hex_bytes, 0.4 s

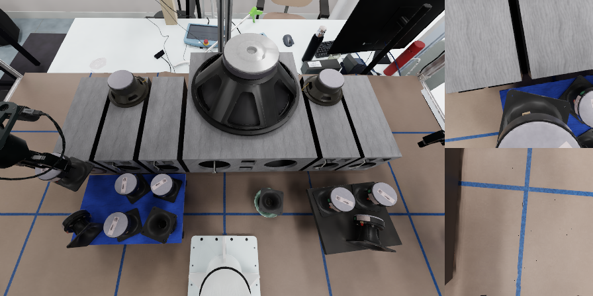R 817 624 284, 3 100 0, 100 -3 7, 88. L -473 488 145, 0 100 0, 99 0 -11, 81. Camera 811, 1 92 39, 100 -1 0

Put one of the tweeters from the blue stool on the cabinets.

8008008008008008000009767D389B7FB7FC6C3885
